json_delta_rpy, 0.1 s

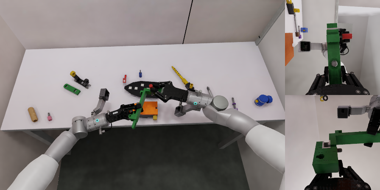R 537 -43 193, 29 96 3, -96 29 3, 13. L 467 13 151, 24 -95 18, 9 21 97, 26. Camera 147 -7 867, 47 1 -88, 0 -100 -1

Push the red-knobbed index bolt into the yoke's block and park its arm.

{"right": {"position": {"x": 3.3, "y": -0.8, "z": 0.0}, "rotation": {"roll": -0.4, "pitch": 0.5, "yaw": 0.5}, "grip": 0.00}, "left": {"grip": 0.00}}
